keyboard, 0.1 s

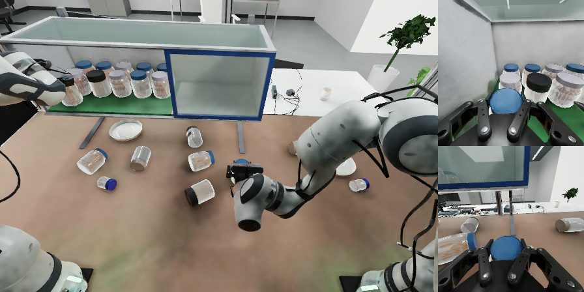R 127 716 609, 5 29 96, 100 0 -5, 69. L -677 466 860, -2 36 93, 100 0 2, 69. Camera 822, 2 71 71, 100 -3 0

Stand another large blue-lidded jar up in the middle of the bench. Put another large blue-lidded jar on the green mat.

R> x13 L> x13
